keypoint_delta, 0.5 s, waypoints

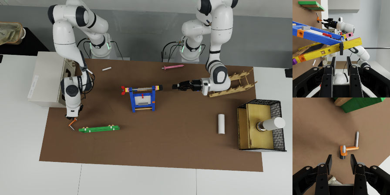R -508 1372 250, -24 94 -25, -61 -35 -71, 43. L 175 1179 401, -100 0 -7, 0 -100 0, 27. Camera 1449, 0 96 27, 100 0 0

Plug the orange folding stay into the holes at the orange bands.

R494526489505501498500497492 L500500500500505499500496499
